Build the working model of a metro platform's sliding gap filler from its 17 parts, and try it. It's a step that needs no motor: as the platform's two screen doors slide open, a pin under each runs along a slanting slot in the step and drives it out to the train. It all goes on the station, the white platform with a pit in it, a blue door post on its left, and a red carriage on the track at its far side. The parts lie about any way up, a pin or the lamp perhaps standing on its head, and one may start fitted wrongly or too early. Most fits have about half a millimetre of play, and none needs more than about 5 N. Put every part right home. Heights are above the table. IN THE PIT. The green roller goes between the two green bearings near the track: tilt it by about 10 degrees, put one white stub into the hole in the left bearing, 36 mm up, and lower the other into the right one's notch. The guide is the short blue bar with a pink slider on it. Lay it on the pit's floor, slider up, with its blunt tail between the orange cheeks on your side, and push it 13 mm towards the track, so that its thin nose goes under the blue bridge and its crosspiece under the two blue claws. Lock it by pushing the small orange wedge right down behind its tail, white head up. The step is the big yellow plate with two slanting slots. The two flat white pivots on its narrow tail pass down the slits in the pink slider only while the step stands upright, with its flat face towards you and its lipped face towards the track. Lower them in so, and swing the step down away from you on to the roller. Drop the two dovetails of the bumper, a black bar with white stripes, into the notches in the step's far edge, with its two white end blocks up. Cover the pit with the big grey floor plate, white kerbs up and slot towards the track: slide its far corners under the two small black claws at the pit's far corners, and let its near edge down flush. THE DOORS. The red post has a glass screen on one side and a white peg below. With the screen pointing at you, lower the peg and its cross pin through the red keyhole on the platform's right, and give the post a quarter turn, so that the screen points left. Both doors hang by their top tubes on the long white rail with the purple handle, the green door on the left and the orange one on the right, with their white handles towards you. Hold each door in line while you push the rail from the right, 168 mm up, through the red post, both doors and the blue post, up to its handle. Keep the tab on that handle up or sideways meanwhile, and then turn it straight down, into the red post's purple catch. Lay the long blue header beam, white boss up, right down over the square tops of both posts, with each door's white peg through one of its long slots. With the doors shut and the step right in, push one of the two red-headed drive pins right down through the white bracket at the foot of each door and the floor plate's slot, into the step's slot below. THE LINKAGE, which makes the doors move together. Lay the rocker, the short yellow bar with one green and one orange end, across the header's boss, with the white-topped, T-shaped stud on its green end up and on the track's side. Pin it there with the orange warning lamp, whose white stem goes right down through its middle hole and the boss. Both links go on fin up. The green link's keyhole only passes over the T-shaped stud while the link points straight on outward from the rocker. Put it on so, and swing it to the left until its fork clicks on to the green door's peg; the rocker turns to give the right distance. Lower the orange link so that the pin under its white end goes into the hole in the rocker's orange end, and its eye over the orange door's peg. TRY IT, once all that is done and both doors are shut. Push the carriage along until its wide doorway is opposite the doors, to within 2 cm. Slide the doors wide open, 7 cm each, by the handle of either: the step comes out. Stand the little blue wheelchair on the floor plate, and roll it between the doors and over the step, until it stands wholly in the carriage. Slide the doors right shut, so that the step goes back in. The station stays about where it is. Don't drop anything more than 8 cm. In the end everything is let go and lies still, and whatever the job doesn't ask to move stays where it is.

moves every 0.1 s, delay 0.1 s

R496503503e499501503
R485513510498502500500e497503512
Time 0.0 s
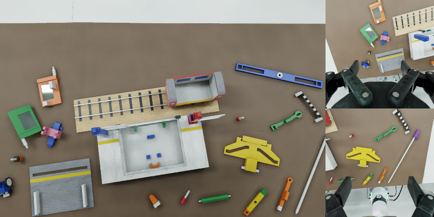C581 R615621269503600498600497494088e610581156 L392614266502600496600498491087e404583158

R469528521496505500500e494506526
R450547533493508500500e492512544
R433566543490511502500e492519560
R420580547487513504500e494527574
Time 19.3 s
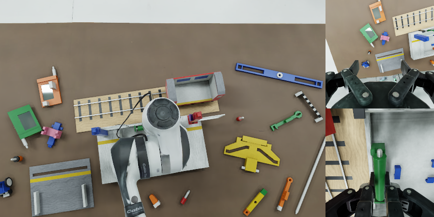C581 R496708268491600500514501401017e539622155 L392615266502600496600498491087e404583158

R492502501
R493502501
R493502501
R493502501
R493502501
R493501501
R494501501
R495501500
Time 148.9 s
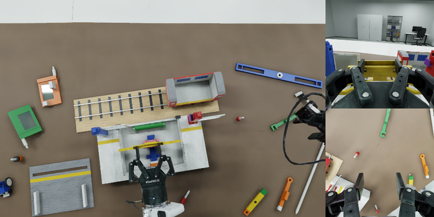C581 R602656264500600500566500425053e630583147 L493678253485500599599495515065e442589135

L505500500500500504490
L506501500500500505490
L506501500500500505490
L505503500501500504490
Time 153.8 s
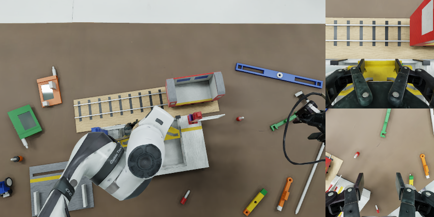C581 R602656264500600500566500424053e630583147 L492700273496595531599499516065e439590160

L503514504485501501490
L503514503485501501490
L502512503486500500490
L502511503487501500490
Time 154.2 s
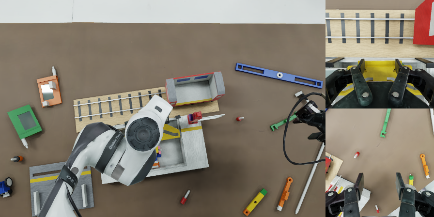C581 R602656264500600500566500424053e630583147 L492704274498599517599500516065e442594166

L502509503489501500490
L502508503490501501490
L502506503491501501490
L503505503492501501490
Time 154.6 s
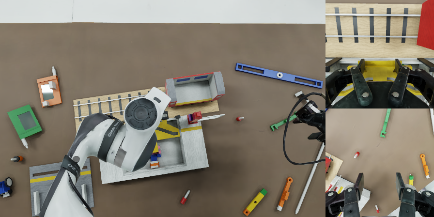C581 R602656264500600500566500424053e630583147 L492708275499600506599500517065e445597170

L503503502494501501490
L504502500496502501490
L504501497498502502490
L505501496498502502490
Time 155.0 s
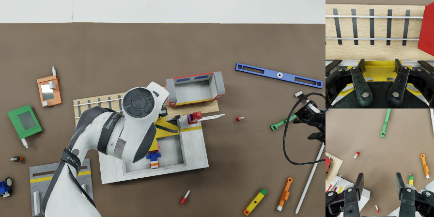C581 R602656264500600500566500424053e630583147 L491708276500600502599500517065e446599173

L505501495498502502490
L505501495498502502490
L505501495498501502490
L504501496
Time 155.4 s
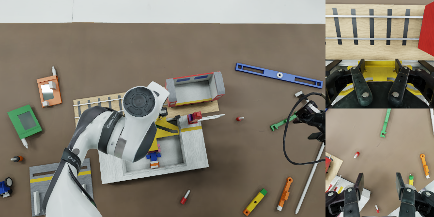C581 R602656264500600500566500424053e630583147 L491708276500600501599500517065e446600173

L504501497
L503502497
L503502497
L503502497
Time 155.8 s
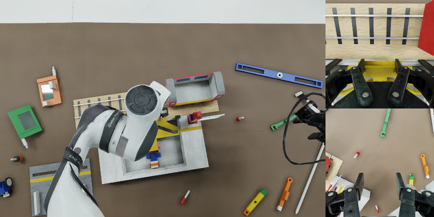C581 R602656264500600500566500424053e630583147 L492708276499600500599501516065e447600174

L503502497
L503502497
L503502497
L503502497
L503502497
L503502497
L503502496499501500490
L503502495497501499490
L503502494496501499490
L503502493495500498490
L502502492494500497490
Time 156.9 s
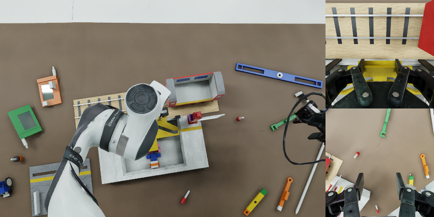C581 R602656264500600500566500424053e630583147 L492708276499600498599501516065e447600174

L502502491493500497490
L502502490493500497490
L502501489493500497490
L502501490495500498490
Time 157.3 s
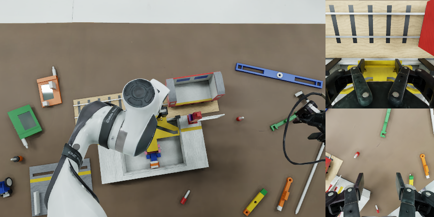C581 R602656264500600500566500424053e630583147 L492709276501600494599500516065e447601176

L502501490496500498490
L502501491496500498490
L502501491497500498490
L502501491497500499490
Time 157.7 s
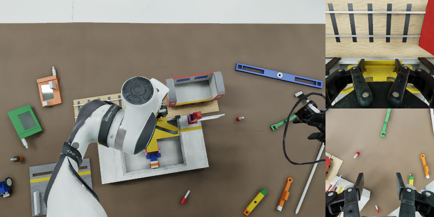C581 R602656264500600500566500424053e630583147 L492709275502600492599500516065e447602176

L501501493
L501501493
L501501494
L501501494
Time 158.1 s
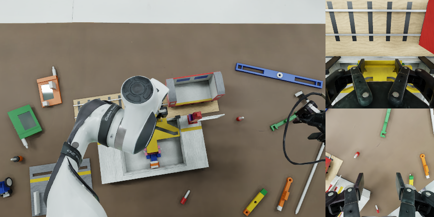C581 R602656264500600500566500424053e630583147 L492709275502600491599500516065e447602176

L501501494
L501501495
L501501495
L501501495
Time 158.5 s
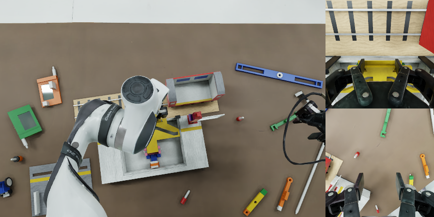C581 R602656264500600500566500424053e630583147 L492709274502600491599500516065e447602176

L501501495
L501501495
L501501495
L501501495
L501501495
L501501495
L500501497
L500501499500500500490
L500501499500500500514
L500501499500500500508
L500501499500500500508
hold
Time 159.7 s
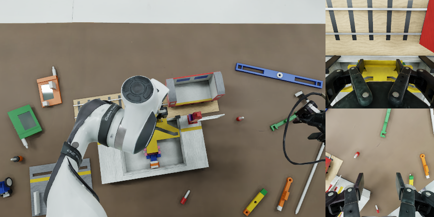C581 R602656264500600500566500424053e630583147 L492709274502599490599500516071e447602176

L500500500500500500500
L500500500
hold
hold
